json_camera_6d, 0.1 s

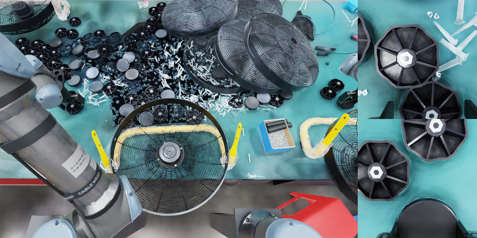R 820 -76 925, 0 43 90, 100 -6 3, 66. L -514 -55 919, 0 42 91, 100 -7 3, 87. Camera 819, 0 -42 -91
{"right": {"position": [0.820, -0.076, 0.925], "rotation": [-0.072, -0.902, 0.426, 0.997, -0.065, 0.030], "gripper": 0.066}, "left": {"position": [-0.514, -0.055, 0.919], "rotation": [-0.079, -0.902, 0.424, 0.997, -0.072, 0.032], "gripper": 0.087}}

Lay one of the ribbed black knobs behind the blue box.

{"right": {"position": [0.820, -0.077, 0.925], "rotation": [-0.073, -0.902, 0.425, 0.997, -0.066, 0.030], "gripper": 0.032}, "left": {"position": [-0.514, -0.056, 0.918], "rotation": [-0.079, -0.903, 0.423, 0.997, -0.072, 0.032], "gripper": 0.083}}
